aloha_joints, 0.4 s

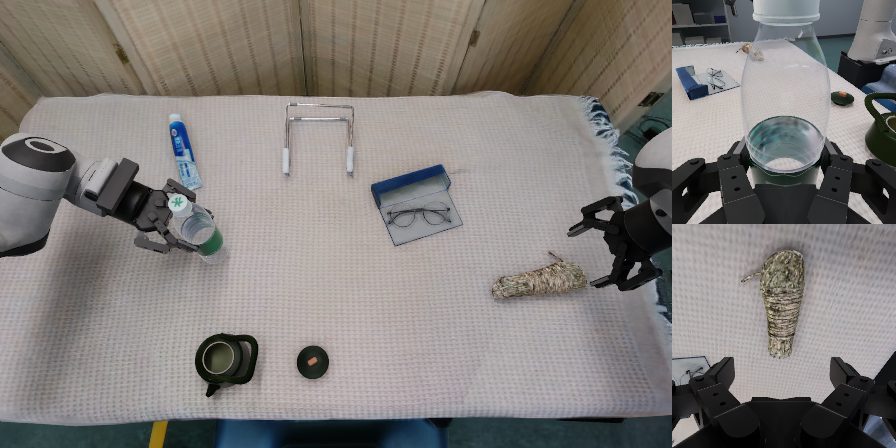R joints -24 10 -4 -125 18 120 -8, 460 -429 157, -9 33 -94, -97 -25 0, 85. L joints 37 36 -16 -109 -40 92 103, 489 259 122, -24 -90 -38, -97 26 -1, 56. Camera 190 -19 858, 41 3 -91, 6 -100 0
[0.654, 0.636, -0.274, -1.895, -0.699, 1.614, 1.800, 0.66, -0.413, 0.181, -0.070, -2.180, 0.312, 2.096, -0.143, 1.00]

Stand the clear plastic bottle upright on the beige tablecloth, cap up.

[0.650, 0.658, -0.269, -1.887, -0.692, 1.625, 1.797, 1.00, -0.413, 0.181, -0.070, -2.180, 0.312, 2.096, -0.143, 1.00]
